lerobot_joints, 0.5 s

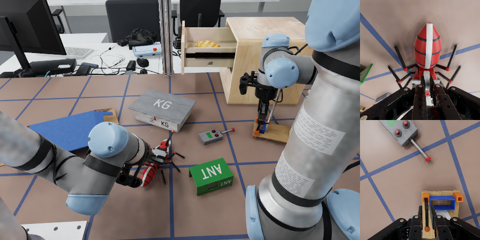R joints 77 -88 124 -126 -95 -80, 443 -361 101, -4 -8 -100, 93 -37 -1, 17. L joints -120 -96 -152 11 93 -186, 302 59 64, 48 -21 -85, 40 92 0, 11. Camera -168 -14 644, 76 -4 -65, -5 -100 -1
{"right_j1.pos": 77.4, "right_j2.pos": -87.6, "right_j3.pos": 124.3, "right_j4.pos": -126.3, "right_j5.pos": -95.3, "right_j6.pos": -80.0, "right_grip.pos": 19, "left_j1.pos": -119.8, "left_j2.pos": -96.5, "left_j3.pos": -152.4, "left_j4.pos": 10.7, "left_j5.pos": 93.3, "left_j6.pos": -185.6, "left_grip.pos": 13}

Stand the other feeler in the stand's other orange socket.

{"right_j1.pos": 92.4, "right_j2.pos": -95.2, "right_j3.pos": 119.3, "right_j4.pos": -118.8, "right_j5.pos": -93.1, "right_j6.pos": -88.8, "right_grip.pos": 20, "left_j1.pos": -119.8, "left_j2.pos": -96.5, "left_j3.pos": -152.4, "left_j4.pos": 10.7, "left_j5.pos": 93.3, "left_j6.pos": -185.6, "left_grip.pos": 0}
